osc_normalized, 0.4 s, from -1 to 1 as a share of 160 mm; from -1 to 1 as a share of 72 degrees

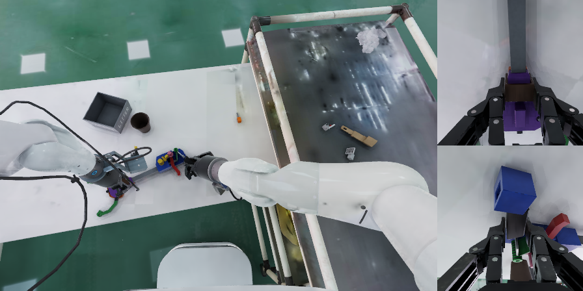R 334 65 19, 31 42 -85, -72 69 8, 24. L 259 290 18, -1 1 -100, -92 -40 0, 31. Camera 138 0 809, 32 -6 -95, -2 -100 5

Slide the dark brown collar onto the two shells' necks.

[0.000, 0.000, 0.000, 0.000, 0.000, 0.000, 0.69, 0.003, -0.006, 0.006, -0.005, 0.005, -0.002, -0.01]
